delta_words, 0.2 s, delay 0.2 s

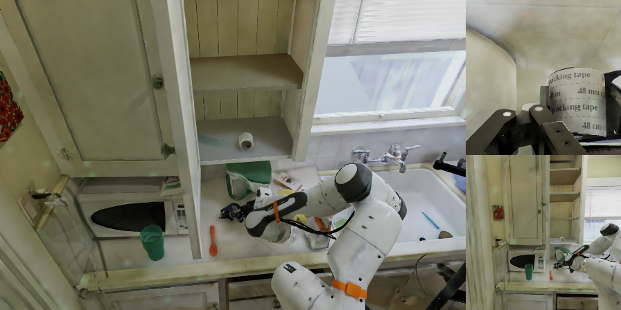R 17 1018 888, -59 65 48, -62 1 -78, 48. Camera 1077, 0 61 79, 100 0 0

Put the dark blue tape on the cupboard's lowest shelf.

R right 5 up 12 near 14 tipnear 2 tipright 1 close 41
